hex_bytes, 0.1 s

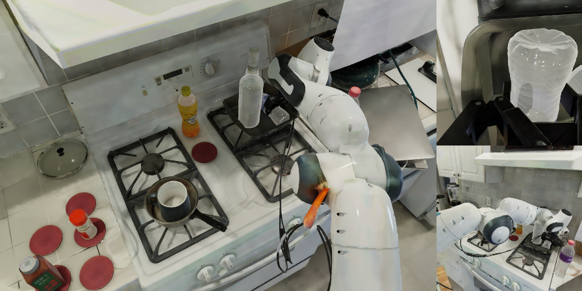R 210 912 874, -29 95 12, -85 -20 -48, 55. Camera 959, 0 79 61, 100 0 0

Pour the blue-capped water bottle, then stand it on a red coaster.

7D481D741800800800D52
